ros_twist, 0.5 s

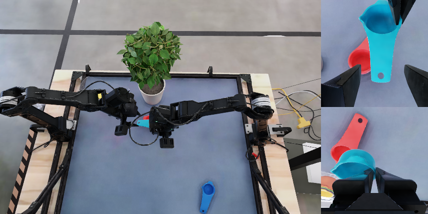R 7 7 104, 1 41 -91, -100 -8 -5, 3. L 46 105 137, -3 -65 -76, -99 10 -4, 49. Camera -314 1 1035, 43 0 -90, 2 -100 1

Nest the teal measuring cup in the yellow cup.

right_twist: {linear: {x: 0.000, y: 0.000, z: 0.000}, angular: {x: 0.00, y: 0.00, z: 0.00}}
right_gripper: {position: 0.000}
left_twist: {linear: {x: -0.002, y: -0.038, z: -0.044}, angular: {x: 0.00, y: 0.02, z: -0.01}}
left_gripper: {position: 0.008}
